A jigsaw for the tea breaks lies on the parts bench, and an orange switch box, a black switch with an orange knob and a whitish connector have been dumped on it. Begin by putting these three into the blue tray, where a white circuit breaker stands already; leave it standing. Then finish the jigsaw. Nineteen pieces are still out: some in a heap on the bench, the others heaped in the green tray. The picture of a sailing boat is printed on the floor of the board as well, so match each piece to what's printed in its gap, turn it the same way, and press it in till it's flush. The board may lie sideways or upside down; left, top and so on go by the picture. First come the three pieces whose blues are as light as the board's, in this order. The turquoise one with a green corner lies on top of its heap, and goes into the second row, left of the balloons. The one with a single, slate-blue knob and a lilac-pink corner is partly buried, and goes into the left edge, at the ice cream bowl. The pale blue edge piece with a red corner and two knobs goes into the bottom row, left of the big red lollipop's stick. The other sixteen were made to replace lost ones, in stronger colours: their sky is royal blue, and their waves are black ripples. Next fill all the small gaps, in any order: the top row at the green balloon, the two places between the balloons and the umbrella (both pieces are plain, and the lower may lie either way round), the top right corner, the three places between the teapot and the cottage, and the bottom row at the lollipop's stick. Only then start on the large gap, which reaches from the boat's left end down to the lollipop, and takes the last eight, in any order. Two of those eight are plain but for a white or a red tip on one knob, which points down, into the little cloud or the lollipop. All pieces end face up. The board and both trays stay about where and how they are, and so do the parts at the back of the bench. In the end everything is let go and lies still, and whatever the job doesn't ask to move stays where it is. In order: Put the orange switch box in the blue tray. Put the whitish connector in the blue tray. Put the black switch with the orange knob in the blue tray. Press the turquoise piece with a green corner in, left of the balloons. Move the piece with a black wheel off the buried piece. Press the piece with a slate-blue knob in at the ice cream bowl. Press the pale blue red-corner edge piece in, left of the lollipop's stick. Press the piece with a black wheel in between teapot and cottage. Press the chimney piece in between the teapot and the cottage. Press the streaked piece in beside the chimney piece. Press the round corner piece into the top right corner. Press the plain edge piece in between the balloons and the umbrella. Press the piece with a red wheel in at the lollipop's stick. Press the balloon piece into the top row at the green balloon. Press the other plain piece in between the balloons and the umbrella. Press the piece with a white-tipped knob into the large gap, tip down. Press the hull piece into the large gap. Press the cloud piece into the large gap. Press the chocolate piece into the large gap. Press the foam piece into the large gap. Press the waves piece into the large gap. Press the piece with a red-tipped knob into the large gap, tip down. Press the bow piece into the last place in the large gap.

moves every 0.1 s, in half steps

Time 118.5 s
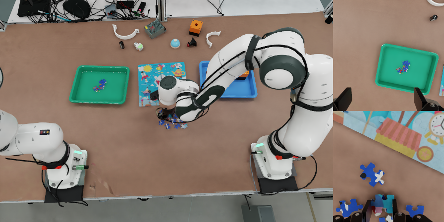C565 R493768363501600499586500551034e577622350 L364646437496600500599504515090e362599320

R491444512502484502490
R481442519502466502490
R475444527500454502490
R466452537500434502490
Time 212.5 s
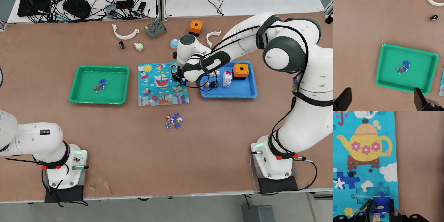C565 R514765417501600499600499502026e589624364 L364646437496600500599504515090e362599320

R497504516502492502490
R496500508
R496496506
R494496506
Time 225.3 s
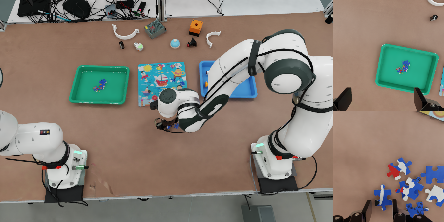C565 R492767347500600500590500543034e577620345 L364646437496600500599504515090e362599320

R500508502
R498508502
R498510502
R498510502
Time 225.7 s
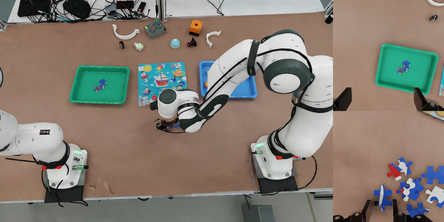C565 R492768347500600500590500544034e576620345 L364646437496600500599504515090e362599320

R498510504
R500508504
R500508504
R502506504
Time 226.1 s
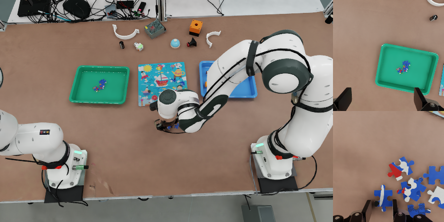C565 R492768347500600500589500545034e576621346 L364646437496600500599504515090e362599320

R502506506
R502506506
R502506506
R502504506
R502504506
R502504506
R502502504
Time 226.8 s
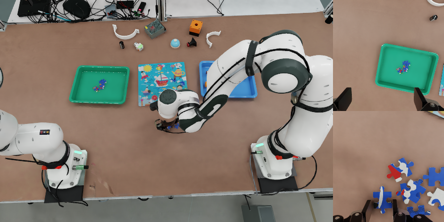C565 R492769347500600500589500545034e576621346 L364646437496600500599504515090e362599320

hold
hold
hold
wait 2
R500498498
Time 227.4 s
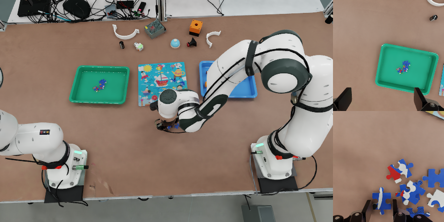C565 R492769347500600500589500545034e576621346 L364646437496600500599504515090e362599320

R500498498500502500483
R500498498500502500483
R500496500500502500483
R506490500500502498491
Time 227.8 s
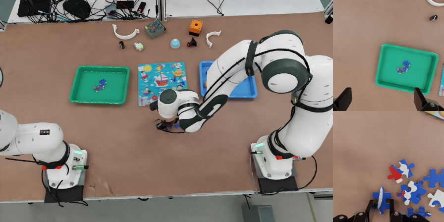C565 R491769347500600500589500546026e576621346 L364646437496600500599504515090e362599320

R506484500500500498491
R506478502500500498491
R508468508500498498490
R509458516500494498490
R515450531500488498490
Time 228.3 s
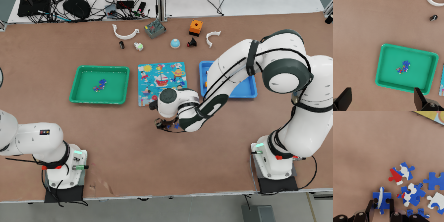C565 R491767349499600501587501548026e577620346 L364646437496600500599504515090e362599320

R520446541498484498490
R528446557498478496490
R533450568496472496490
R538456582496464496490
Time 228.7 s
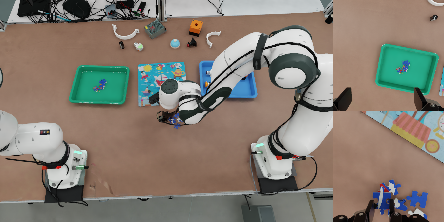C565 R493762359499600502580500561026e581618348 L364646437496600500599504515090e362599320

R540462590494458496490
R542468600494452496490
R539474608494450496490
R537480614494446496490
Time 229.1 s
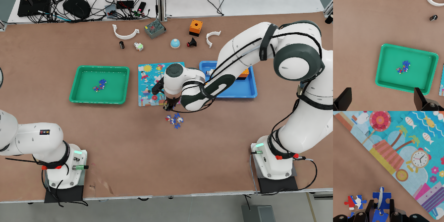C565 R499759377499600503560498580026e587617354 L364646437496600500599504515090e362599320

R533488616494444496490
R529498613494442498490
R525506613492442498490
R521514609492446498490
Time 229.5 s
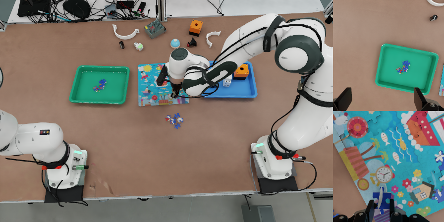C565 R505758396500600502533498594026e592619361 L364646437496600500599504515090e362599320

R519518607494448498490
R514520597496452498490
R512520587496456498490
R509518570496464498490
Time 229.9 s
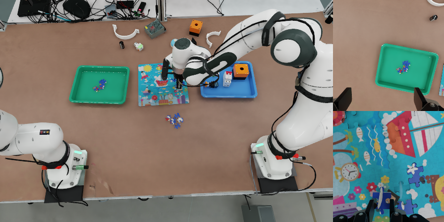C565 R508761410500600502511498599026e594624368 L364646437496600500599504515090e362599320

R505514558496470500490
R502510542496478500490
R501508530496484500490
R499504518496490498490
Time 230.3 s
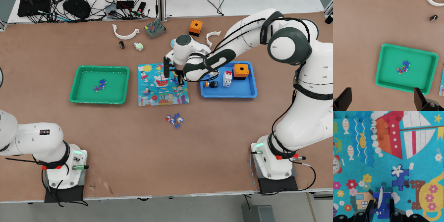C565 R509764419499600502497498600026e595629373 L364646437496600500599504515090e362599320

R500500508496494498490
R498496504
R498494500
R500492500
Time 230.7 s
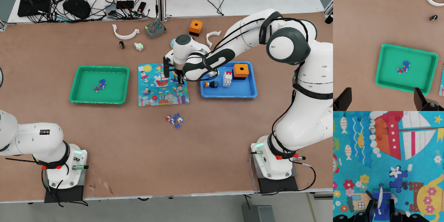C565 R509765419500600501495499600026e595630374 L364646437496600500599504515090e362599320

R500492500
R500494500
R500494502
hold
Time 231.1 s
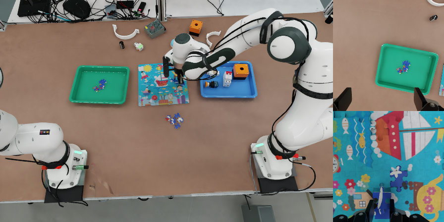C565 R509764419500600500495500600026e595630374 L364646437496600500599504515090e362599320

hold
hold
hold
hold
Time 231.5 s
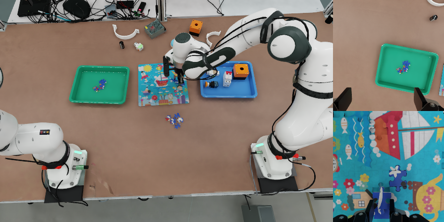C565 R509764420500600500495500600026e596630375 L364646437496600500599504515090e362599320

hold
hold
hold
hold
Re500498498
R500500500e500500500
Re500500500
Re500500500
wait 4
R500504498500500500490
R500508498500498500490
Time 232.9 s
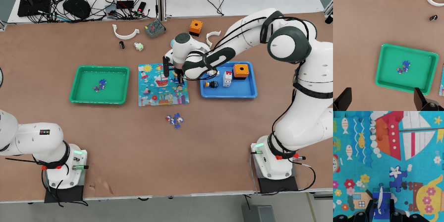C565 R509764419500600500494500600026e596630375 L364646437496600500599504515090e362599320

R500512496500496500490
R500516496
R500518496498496500490
R498516496
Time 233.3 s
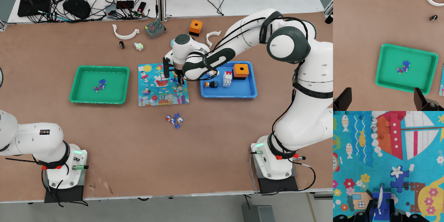C565 R510766419501600500493500600026e596631375 L364646437496600500599504515090e362599320

R498514498
R498510500
R496508502
R496506504
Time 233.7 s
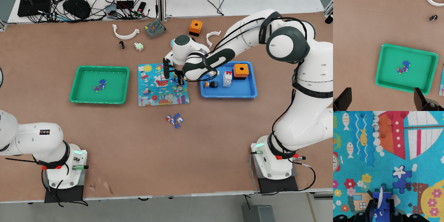C565 R510767419501600499493501600026e596632376 L364646437496600500599504515090e362599320

R496506504
R496506504
R496506504
R496506504
R496504502
R498502502
hold
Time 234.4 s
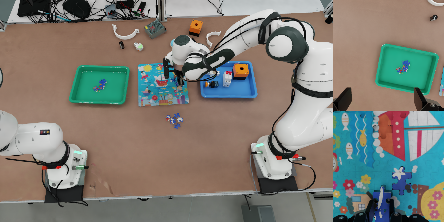C565 R509768419501600499492501600026e595632376 L364646437496600500599504515090e362599320

hold
hold
hold
hold
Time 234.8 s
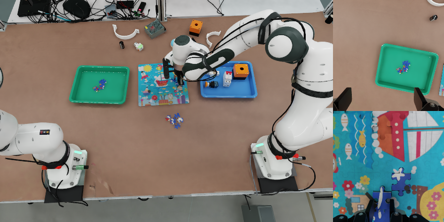C565 R509768419500600499492501600026e595632376 L364646437496600500599504515090e362599320

hold
hold
R502498500
R500500500
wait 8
R500498500500500500514
R500498500500500500507
R500498500500500500507
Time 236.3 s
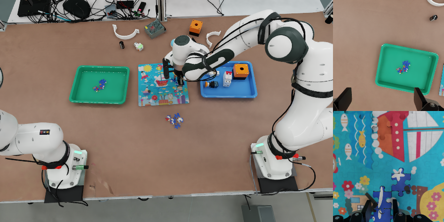C565 R509768419500600499492501600034e595632376 L364646437496600500599504515090e362599320

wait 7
R502496500
R502492500
R502488500
R502484498
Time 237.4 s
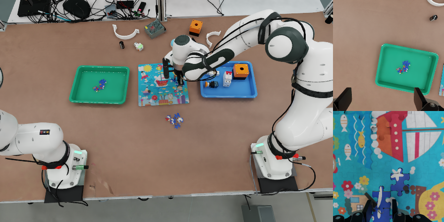C565 R509767419500600500492500600033e595632376 L364646437496600500599504515090e362599320

R502486498
R502488494
R504494492498500500473
R504500490498500500473
